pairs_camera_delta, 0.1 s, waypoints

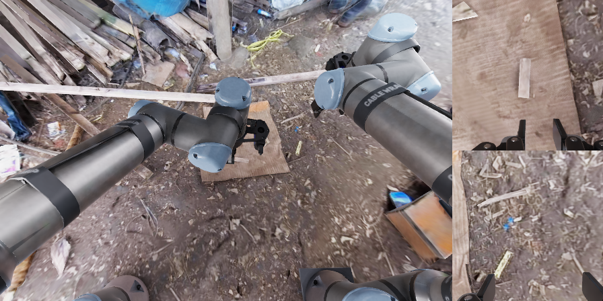R 346 -123 713, -1 42 91, 99 -11 6, 88. L 14 12 708, -1 42 91, -7 90 -42, 31. Camera 748, 0 -42 -91

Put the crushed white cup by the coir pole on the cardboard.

R: position x=-1 y=+0 z=-1 rotation rx=+0.1 ry=+0.1 rz=+0.1 grip=-1 | L: position x=-88 y=+35 z=-43 rotation rx=+0.5 ry=-3.0 rz=-6.4 grip=+11
